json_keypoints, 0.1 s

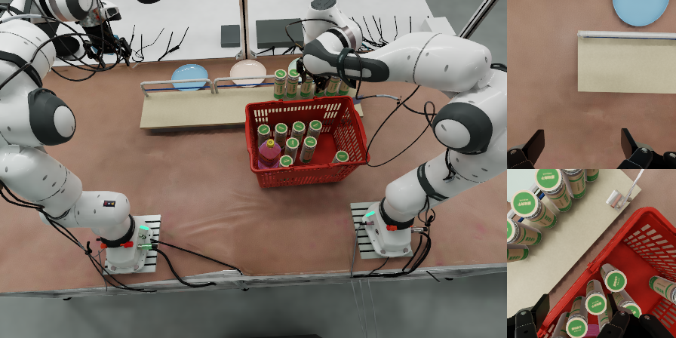R 459 -241 323, 6 -8 -100, -76 -65 1, 70. L 549 496 398, -9 0 -100, 1 -100 0, 89. Camera -293 11 1165, 44 -1 -90, -6 -100 -2
{"right": {"points": [451.8, -231.2, 442.1, 493.1, -211.1, 322.4, 424.8, -269.9, 322.9]}, "left": {"points": [560.4, 495.8, 517.4, 550.0, 441.5, 397.8, 548.4, 550.2, 398.1]}}

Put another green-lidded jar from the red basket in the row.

{"right": {"points": [415.1, -253.1, 430.2, 456.1, -230.6, 310.9, 391.1, -292.4, 310.6]}, "left": {"points": [560.4, 495.8, 517.4, 550.0, 441.5, 397.8, 548.4, 550.3, 398.1]}}
